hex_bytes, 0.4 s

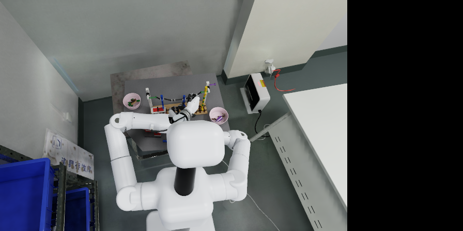R 18 1053 595, 38 69 61, -91 18 37, 5, tips -38 135 186, -45 161 206, -50 121 152, -70 125 143, -91 131 136. L 45 932 596, -35 64 68, 93 16 33, 22, tips 22 100 201, 22 158 213, 33 118 159, 55 122 155, 77 127 151. Camera 1124, -2 88 48, 100 2 0

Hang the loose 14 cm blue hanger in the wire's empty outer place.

8057FC806800800800FFF8008008008008008008008008008008008008008008008048018A47BB7DB812BB1800800800800800800800800800800800800800800800
